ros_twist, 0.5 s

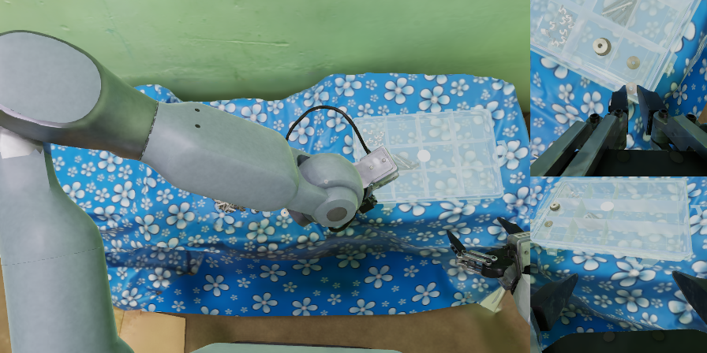R 294 -329 105, 78 22 -59, 26 -97 -3, 101. L 368 -131 98, 27 -32 -91, -87 -49 -8, 13. Camera 140 2 873, 31 9 -95, 2 -100 -9

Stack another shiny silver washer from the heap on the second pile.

right_twist: {linear: {x: 0.000, y: 0.000, z: 0.000}, angular: {x: 0.00, y: 0.00, z: 0.00}}
right_gripper: {position: 0.101}
left_twist: {linear: {x: -0.001, y: -0.008, z: -0.008}, angular: {x: 0.00, y: 0.00, z: 0.00}}
left_gripper: {position: 0.008}
